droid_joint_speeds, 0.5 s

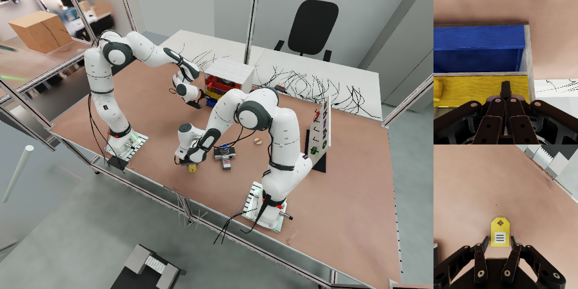R joints 61 26 24 -130 -20 153 -114, 19 4 16, -3 0 -100, -57 82 1, 59. L joints -32 16 -6 -127 104 154 52, 525 148 151, 75 -7 -65, 9 100 0, 0. Camera -466 -403 1069, 53 25 -81, 43 -90 0

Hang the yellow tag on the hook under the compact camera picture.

[0.00, 0.01, 0.00, 0.00, -0.01, 0.01, 0.00, 0.32, -0.01, 0.00, 0.00, 0.00, -0.03, 0.00, 0.01, 1.00]
